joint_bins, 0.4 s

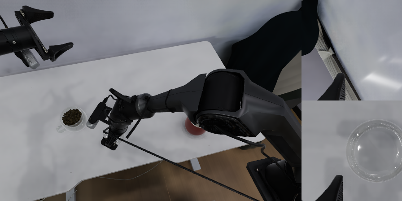R joints 55 142 -93 -3 30 6, 283 106 85, 16 22 -96, 79 -61 -1, 99. L joints 11 121 -89 -86 66 -38, 519 195 365, 48 -84 -26, 84 35 42, 99. Camera 26 41 704, 49 -13 -86, -25 -97 0

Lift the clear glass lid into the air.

128 128 128 128 127 128 255 128 128 128 128 128 128 255
